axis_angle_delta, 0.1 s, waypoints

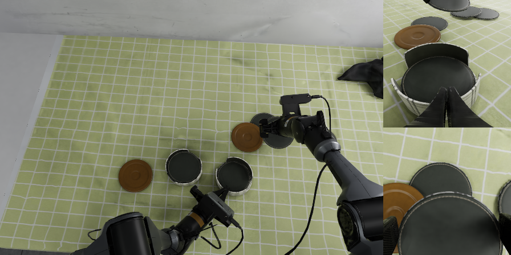R 437 -212 85, 45 6 -89, 15 -99 1, 96. L 233 -54 45, 71 -62 -34, -65 -76 1, 0. Camera 17 44 931, 43 1 -90, 5 -100 1

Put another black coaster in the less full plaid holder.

right position: -2.8 3.5 0.9; rotation: 0.42 -0.89 -0.18 2.1; gripper: 9.1
left position: -0.8 0.8 -2.8; rotation: 0.77 0.64 -0.06 5.5
